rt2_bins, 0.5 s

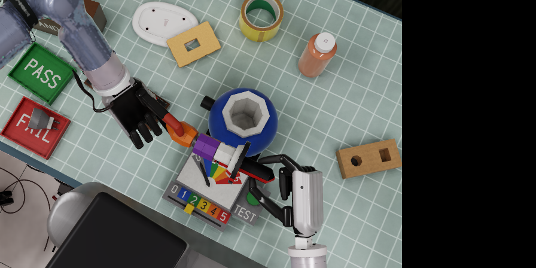R 378 -62 301, 0 100 4, 93 -1 36, 25, tips -12 73 144, -28 113 143, -27 76 81, -46 83 80, -63 89 75. L 375 83 294, 2 -100 -1, -4 1 -100, 33, tips 13 67 143, 28 117 141, 26 80 79, 43 81 74, 61 89 69. Camera 230 -36 1109, 19 10 -98, 47 -88 0

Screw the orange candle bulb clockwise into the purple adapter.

0 128 127 128 127 144 128 255 128 128 128 128 128 128 128 128 128 128 128 128 128 128 128 126 126 129 127 90 145 255 128 128 128 128 128 128 128 128 128 128 128 128 128 128 128
